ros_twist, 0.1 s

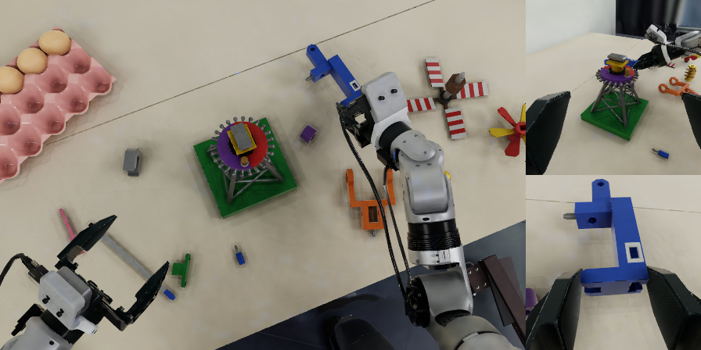R 420 -194 51, 85 16 -50, 18 -98 0, 43. L 283 161 194, 51 -86 -5, -86 -51 0, 81. Camera 141 53 829, 26 -9 -96, -33 -94 0

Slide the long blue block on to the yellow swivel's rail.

right_twist: {linear: {x: -0.074, y: 0.029, z: 0.071}, angular: {x: 0.05, y: 0.00, z: 0.19}}
right_gripper: {position: 0.000}
left_twist: {linear: {x: 0.000, y: 0.000, z: 0.000}, angular: {x: 0.00, y: 0.00, z: 0.00}}
left_gripper: {position: 0.082}
